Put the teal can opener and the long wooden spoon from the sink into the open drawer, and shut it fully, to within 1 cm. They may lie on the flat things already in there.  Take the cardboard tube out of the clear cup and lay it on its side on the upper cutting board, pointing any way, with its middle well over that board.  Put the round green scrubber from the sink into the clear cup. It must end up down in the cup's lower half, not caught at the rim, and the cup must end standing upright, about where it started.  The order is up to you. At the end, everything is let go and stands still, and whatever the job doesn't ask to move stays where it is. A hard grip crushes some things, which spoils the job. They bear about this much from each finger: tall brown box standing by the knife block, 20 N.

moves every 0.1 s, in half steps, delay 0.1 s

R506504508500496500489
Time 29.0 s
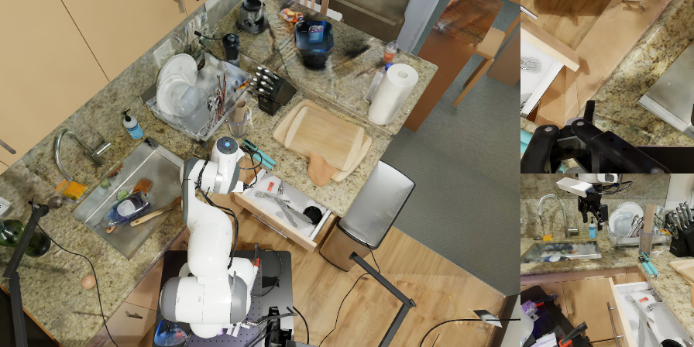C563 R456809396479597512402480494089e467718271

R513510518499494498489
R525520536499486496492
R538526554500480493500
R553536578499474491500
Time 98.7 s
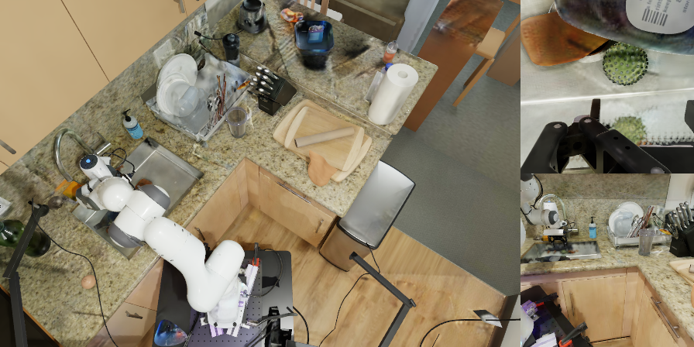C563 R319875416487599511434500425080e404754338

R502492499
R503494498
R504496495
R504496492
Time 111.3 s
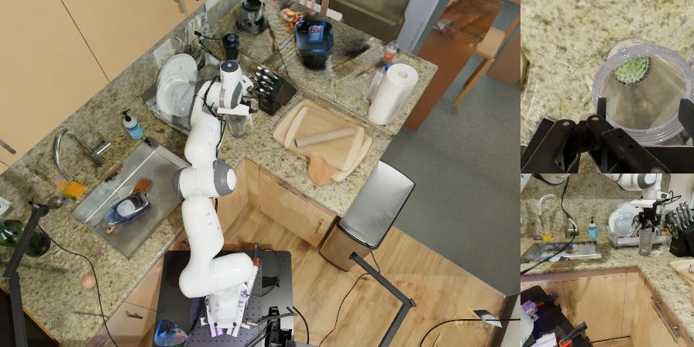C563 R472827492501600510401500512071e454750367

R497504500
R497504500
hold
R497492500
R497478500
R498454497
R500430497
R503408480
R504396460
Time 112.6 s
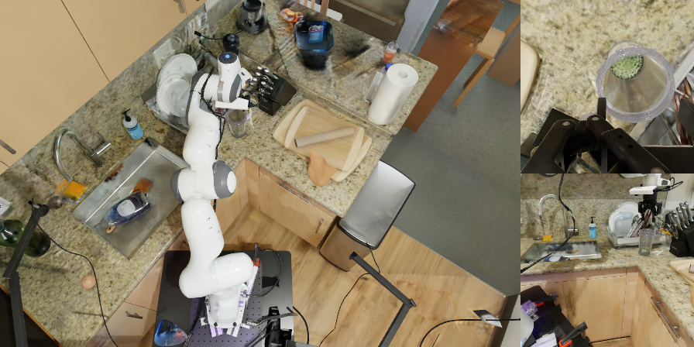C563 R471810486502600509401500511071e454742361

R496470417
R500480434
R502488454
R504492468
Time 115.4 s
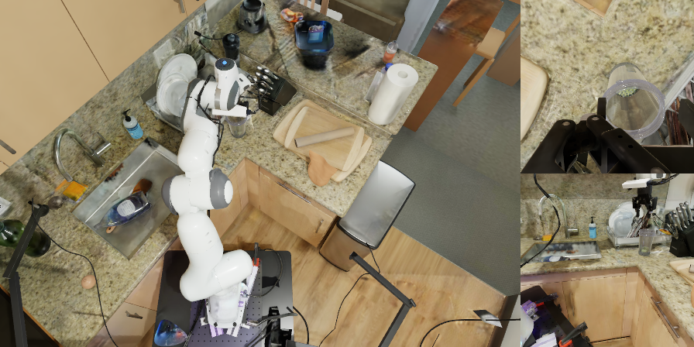C563 R471806475502599510401501512071e453731349

hold
R500498497
R498498497
R498498497
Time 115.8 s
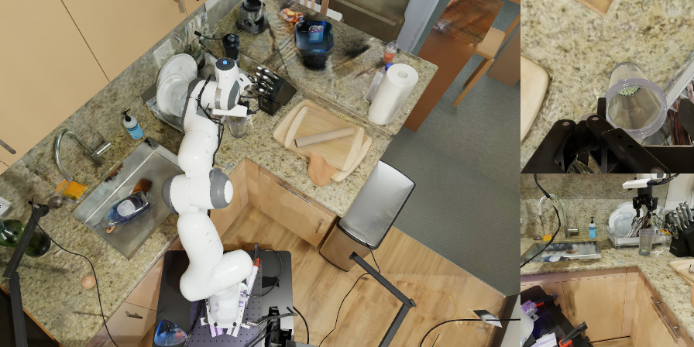C563 R471806475502599510401501512071e453731349

R497500495
R497500495
R498500497
R498500497
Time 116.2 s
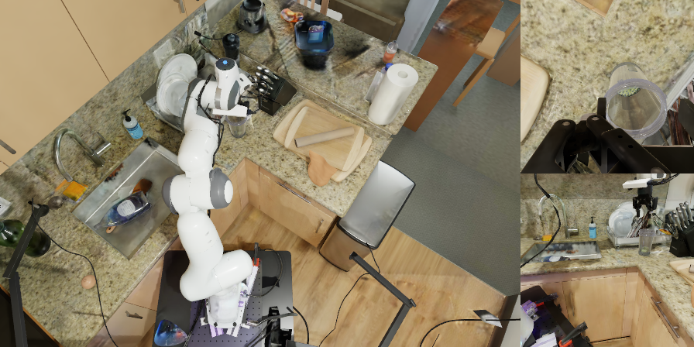C563 R471806475502599510401501512071e453731349

hold
hold
hold
hold
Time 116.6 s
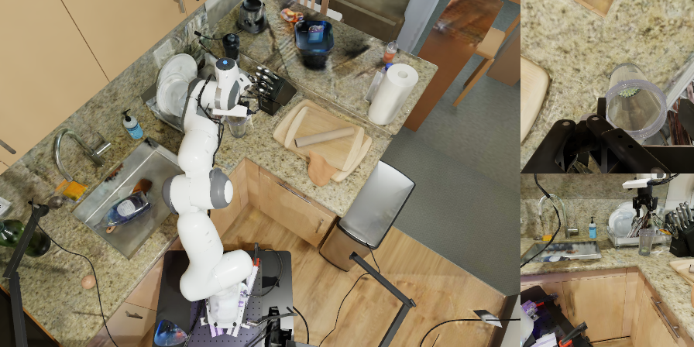C563 R471806475502599510401501512071e453731349

hold
hold
hold
hold
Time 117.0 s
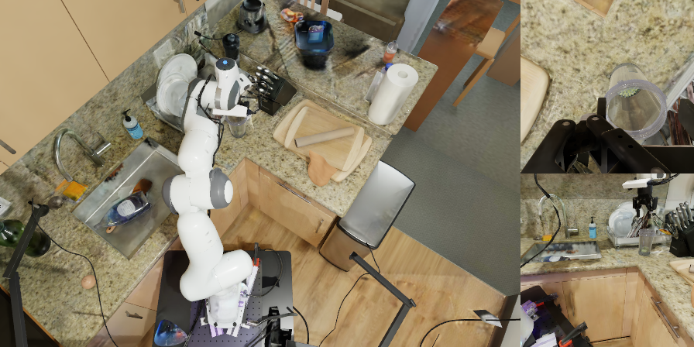C563 R471806475502599510401501512071e453731349

done
